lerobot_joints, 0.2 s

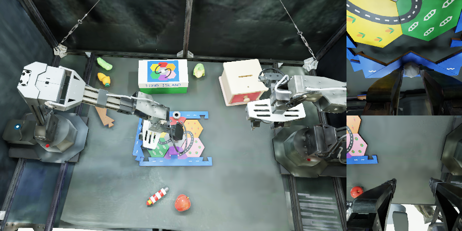R joints -4 -27 25 0 91 85, 3 -249 234, 0 0 -100, 5 -100 0, 50. L joints 3 19 12 0 80 5, 16 144 56, 0 37 -93, -100 6 2, 22. Camera -271 19 890, 41 1 -91, 5 -100 1
{"right_j1.pos": -3.5, "right_j2.pos": -26.6, "right_j3.pos": 25.2, "right_j4.pos": 0.5, "right_j5.pos": 90.6, "right_j6.pos": 85.1, "right_grip.pos": 83, "left_j1.pos": 2.5, "left_j2.pos": 19.0, "left_j3.pos": 12.2, "left_j4.pos": -0.2, "left_j5.pos": 79.5, "left_j6.pos": 5.1, "left_grip.pos": 36}

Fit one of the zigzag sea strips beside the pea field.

{"right_j1.pos": -3.5, "right_j2.pos": -26.6, "right_j3.pos": 25.2, "right_j4.pos": 0.5, "right_j5.pos": 90.6, "right_j6.pos": 85.1, "right_grip.pos": 85, "left_j1.pos": 3.8, "left_j2.pos": 20.7, "left_j3.pos": 10.6, "left_j4.pos": -0.5, "left_j5.pos": 79.4, "left_j6.pos": 2.7, "left_grip.pos": 0}
